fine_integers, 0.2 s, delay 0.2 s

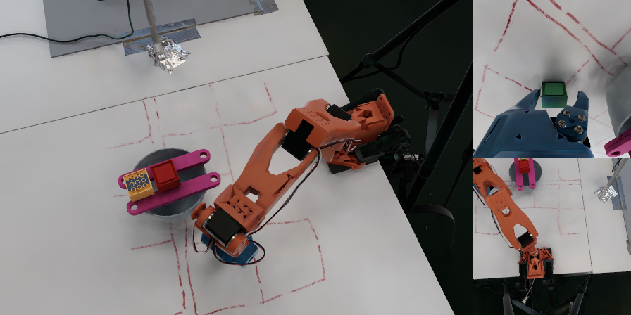R 207 116 25, -13 -12 -98, 52 -85 4, 46. Camera 256 298 659, -13 -44 -89, -96 29 0
20732,11551,2456,29354,8215,-2488,4555

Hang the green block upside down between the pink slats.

20552,11621,2568,29296,8293,-2594,4606
